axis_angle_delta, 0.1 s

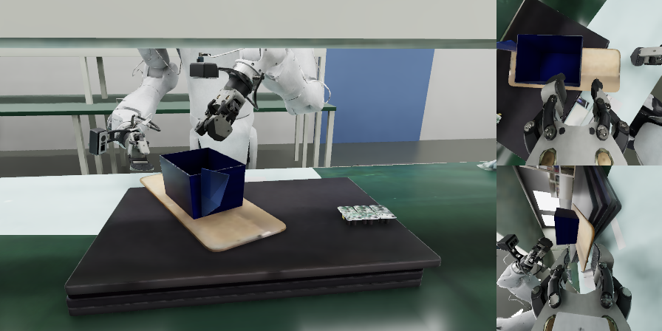R 272 -200 94, 90 39 -19, -10 -23 -97, 42. L 371 -31 190, 39 -58 -72, -85 -53 -3, 45. Camera 1114 -11 353, -94 10 -31, 10 99 0

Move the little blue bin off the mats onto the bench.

right position: 0.2 0.7 -1.1; rotation: 0.96 0.12 -0.27 3.7; gripper: 4.2
left position: 0.9 -1.9 -0.3; rotation: 0.19 0.06 -0.98 1.5; gripper: 4.4
